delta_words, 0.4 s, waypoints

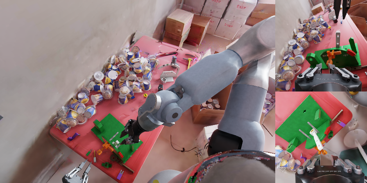R -68 654 233, -53 85 -5, 11 1 -99, 29. L -209 709 159, 22 51 83, 78 43 -46, 19. Camera 906, 0 80 60, 100 0 0

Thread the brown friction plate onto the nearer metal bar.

R right 8 down 86 near 41 tipnear 2 cw 25 tipright 11 L tipaway 0 open 1
